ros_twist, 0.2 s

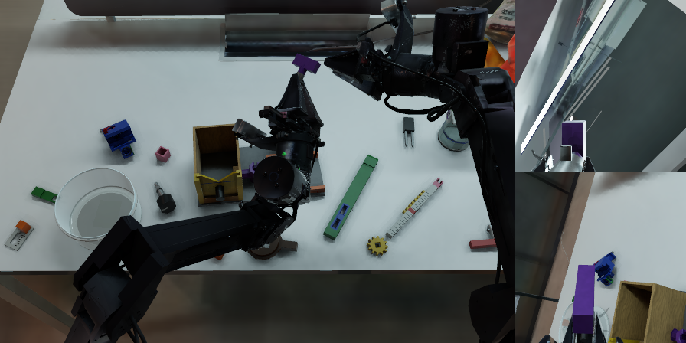R 504 -92 327, 43 82 -37, 27 -51 -82, 30. L 499 -36 290, 95 0 31, -26 52 81, 14. Camera -4 -5 852, 51 4 -86, 6 -100 0

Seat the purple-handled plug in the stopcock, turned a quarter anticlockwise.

right_twist: {linear: {x: 0.025, y: 0.045, z: -0.015}, angular: {x: 0.00, y: -0.01, z: -0.01}}
right_gripper: {position: 0.030}
left_twist: {linear: {x: 0.000, y: 0.000, z: 0.000}, angular: {x: 0.00, y: 0.00, z: 0.00}}
left_gripper: {position: 0.000}
